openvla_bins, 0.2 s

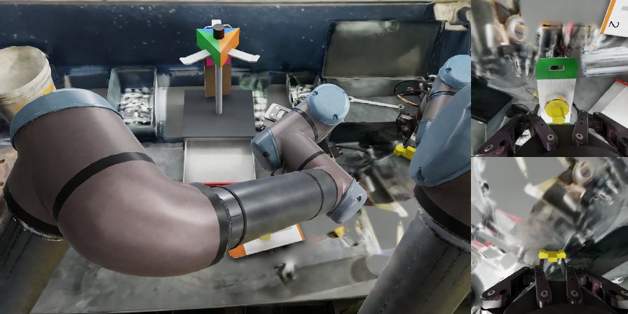R 463 -32 1018, 12 41 91, -81 -49 33, 40. L 143 -19 1018, -9 25 96, -90 40 -19, 70. Camera 847, 3 -59 -81

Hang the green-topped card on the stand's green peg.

128 128 128 128 128 128 116 128 123 121 126 132 98 175
